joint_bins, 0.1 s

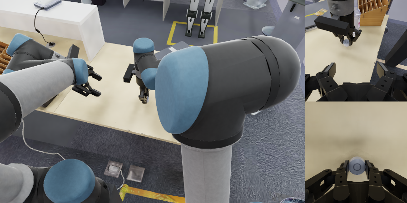R joints -151 -63 101 -129 -90 -61, 462 159 55, 1 0 -100, 100 1 1, 32. L joints -163 -100 133 -125 -135 86, 358 317 202, 23 -67 -70, -94 -34 1, 80. Camera -120 -5 753, 62 14 -77, 22 -98 0

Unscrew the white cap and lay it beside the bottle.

128 129 128 127 128 128 0 128 128 128 128 128 128 239
